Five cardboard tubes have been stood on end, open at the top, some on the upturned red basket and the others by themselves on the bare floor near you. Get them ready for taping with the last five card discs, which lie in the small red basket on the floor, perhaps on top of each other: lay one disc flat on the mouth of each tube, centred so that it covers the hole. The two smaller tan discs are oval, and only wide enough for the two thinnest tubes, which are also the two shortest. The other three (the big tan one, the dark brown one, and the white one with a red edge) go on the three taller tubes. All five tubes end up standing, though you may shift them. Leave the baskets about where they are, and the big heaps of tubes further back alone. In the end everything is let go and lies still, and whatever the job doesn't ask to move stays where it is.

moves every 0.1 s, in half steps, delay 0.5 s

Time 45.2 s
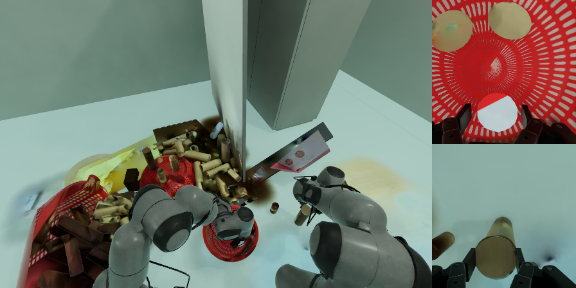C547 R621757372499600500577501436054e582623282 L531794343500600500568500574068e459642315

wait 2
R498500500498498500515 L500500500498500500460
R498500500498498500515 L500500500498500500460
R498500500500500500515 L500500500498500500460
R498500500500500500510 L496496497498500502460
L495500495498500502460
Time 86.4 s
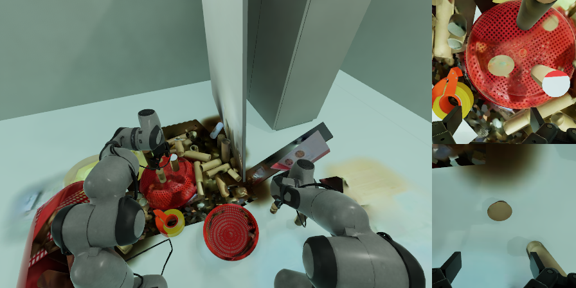C547 R592753377500600499591500542088e576622279 L426719421500600500537500593088e425628303

done
